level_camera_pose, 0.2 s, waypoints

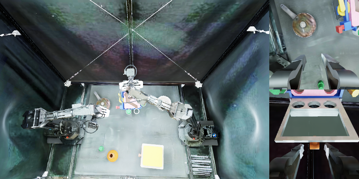R -34 945 491, -5 71 70, -100 -1 -7, 43. L -234 998 303, 0 96 27, 97 6 -22, 31. Camera 1241, -1 91 41, 100 1 0
R491736373495571570400499493043 L442750326500596527597506478031

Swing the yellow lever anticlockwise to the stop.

R492736371495572569400499493044 L442749326500596527597506478030
